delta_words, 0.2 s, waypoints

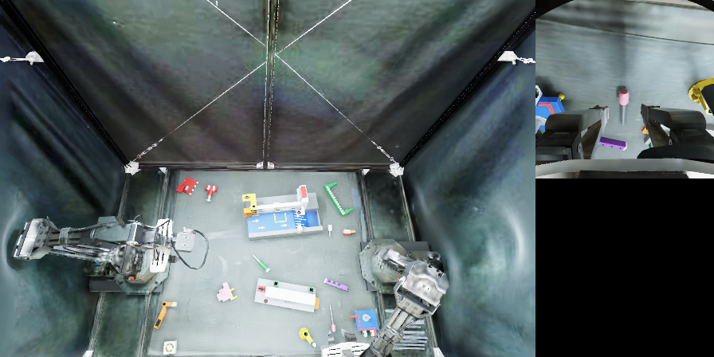R 274 1174 -27, -4 89 45, -100 0 -9, 35. L -255 967 205, 30 95 -1, 0 1 100, 29. Camera 1219, 3 90 43, 100 -3 0

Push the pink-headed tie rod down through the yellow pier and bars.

R down 8 away 8 tipaway 0 close 2 L close 1
